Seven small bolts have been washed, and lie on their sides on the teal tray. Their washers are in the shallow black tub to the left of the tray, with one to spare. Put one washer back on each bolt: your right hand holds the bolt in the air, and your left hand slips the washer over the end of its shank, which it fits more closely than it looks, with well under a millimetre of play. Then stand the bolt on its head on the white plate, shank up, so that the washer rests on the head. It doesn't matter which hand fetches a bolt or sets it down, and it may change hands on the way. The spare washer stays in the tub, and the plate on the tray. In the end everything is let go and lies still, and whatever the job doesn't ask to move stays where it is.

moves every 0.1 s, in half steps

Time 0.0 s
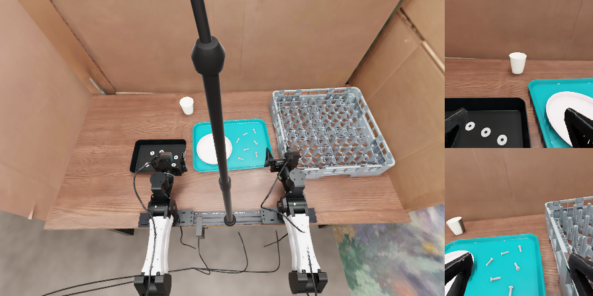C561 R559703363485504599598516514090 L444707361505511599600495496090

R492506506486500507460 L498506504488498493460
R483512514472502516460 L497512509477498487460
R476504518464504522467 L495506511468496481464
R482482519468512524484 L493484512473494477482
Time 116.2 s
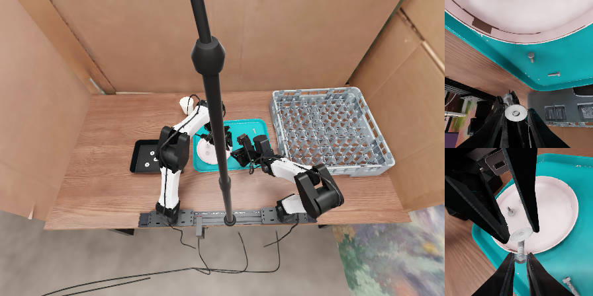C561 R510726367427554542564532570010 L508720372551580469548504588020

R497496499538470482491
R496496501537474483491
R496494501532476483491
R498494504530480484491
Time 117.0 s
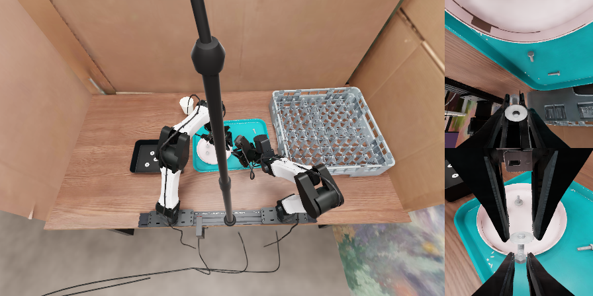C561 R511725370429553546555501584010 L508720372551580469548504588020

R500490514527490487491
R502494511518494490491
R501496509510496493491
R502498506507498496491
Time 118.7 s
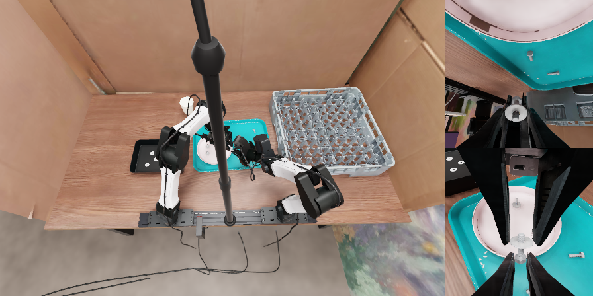C561 R511725370429552547551492586010 L508720372551580469548503588020

R502496506
R500496507
R500496507
R500496507
R500496507
R502496506
R500496507
R499496506
R499496506
R501496504
R501496504
R501496504 L500498500501500497514
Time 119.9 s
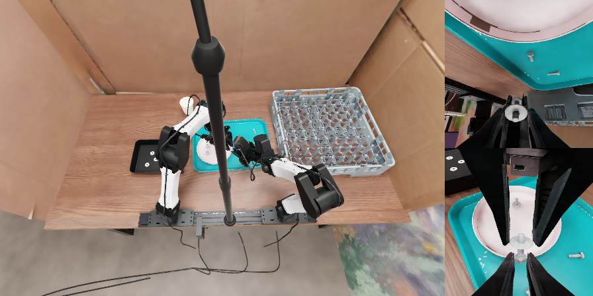C561 R511725370429552548551491586010 L508720372551580469548504588022

R501496504 L500498500501500497506
R501496504
R498496504 L507490503
R498496504 L508488502500500493500
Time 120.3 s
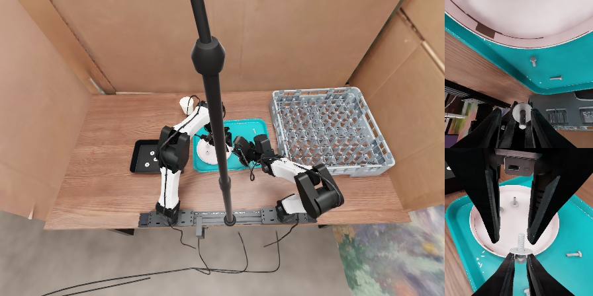C561 R512725371430553549552490585010 L507721371549581469548505588026

R498496504 L508488502500500493500
R497496502 L508488502500500493500
R497496502 L512486499500500493500
R497496502 L513486498501500494500
R497496502 L513486501
R497496502 L510486501
R497496502 L510488501501500494474
R497496502 L510488501501500494474
R499496503 L509488499499500496493
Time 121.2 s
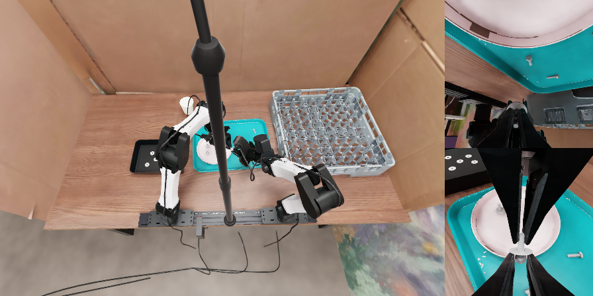C561 R512725371430552548551491585010 L508721372550581470548503588003

R501498504 L508488494
R501498504 L509488496
R501498504 L508488494
R501496504 L508488494
R501498504 L508488494
R501496504 L508488494
R501498504 L508488494
R501498504 L508488497
R501498504 L509488496
R501498504 L508488497
R501498504 L508488497
R501498504 L508488497
R501498504 L509488496
R501498504 L508488497
L508490494
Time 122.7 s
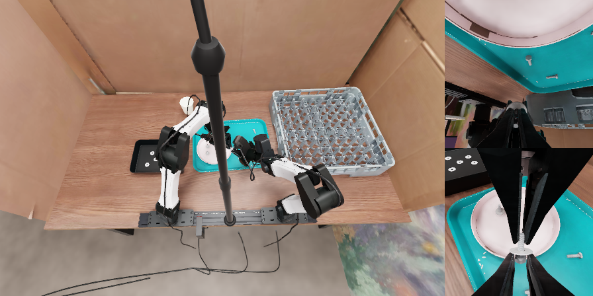C561 R511724371430552548551491585010 L508721373550582471547503588003

L508490494
L508490494
R500500500502498499514 L508492494
R500500500502498499514 L508492494497500495498
R500500500500498500511 L508492494
R501508494 L507496500
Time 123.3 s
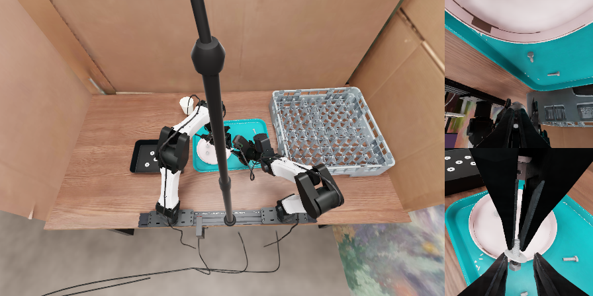C561 R511723372430551549550488585023 L508720372551581469547504588003

R500508493 L506498501
R500508493494500502500 L506498501
R519502482491502501511 L493494512511510505498
R539494472488504501511 L481490522522518512498
